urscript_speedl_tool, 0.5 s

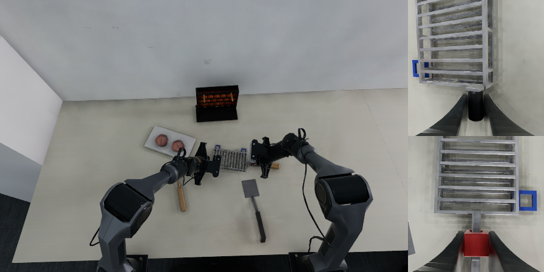R 184 885 343, -42 90 8, 16 -2 99, 20. L -6 888 342, 34 86 38, -15 44 -88, 12. Camera 915, -2 89 46, 100 2 0

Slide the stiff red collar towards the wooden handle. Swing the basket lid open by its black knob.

speedl(in_tool([-0.030, 0.002, -0.014, 0.00, 0.00, 0.00]), a=5) # right
rq_move(255) # right
speedl(in_tool([0.003, -0.003, -0.001, 0.01, 0.00, -0.01]), a=5) # left
rq_move(255) # left
